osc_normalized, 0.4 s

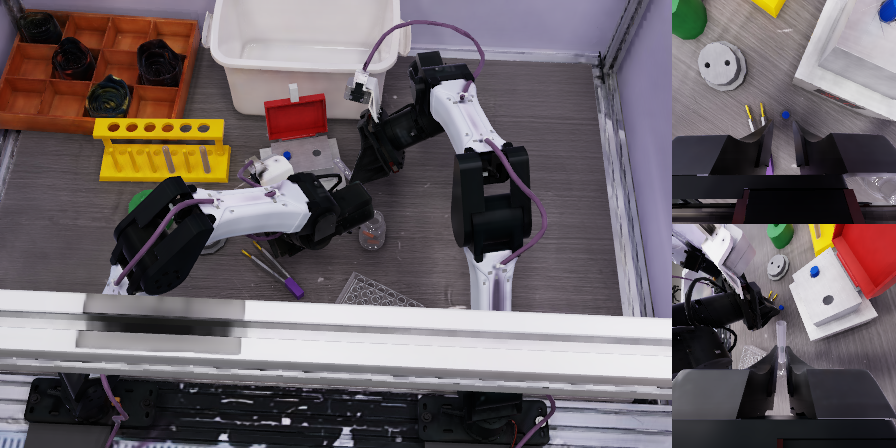R 369 -92 132, -17 84 -51, 87 -12 -48, 10. L 300 31 39, 54 43 -73, 60 -80 -3, 30. Camera -391 -88 1284, 50 2 -87, 5 -100 0

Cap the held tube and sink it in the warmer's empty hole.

[0.000, 0.000, 0.000, 0.000, 0.000, 0.000, 1.00, 0.023, 0.017, -0.060, 0.000, 0.000, 0.000, 0.31]
